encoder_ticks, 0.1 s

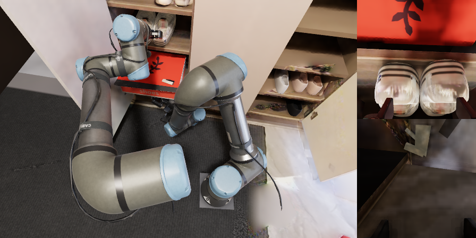R joints -52 -129 -128 -71 -114 14, 495 163 304, 35 82 45, -92 39 0, 87. L joints -73 -73 -113 -36 75 -168, 557 161 583, 75 -2 -67, 2 100 0, 78. Camera -185 -16 1156, 50 2 -87, 7 -100 1
1459,578,587,1237,753,2207,87,1215,1222,758,1639,2907,132,78

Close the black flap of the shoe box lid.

1459,578,587,1237,753,2207,88,1306,1351,665,1581,2817,218,83
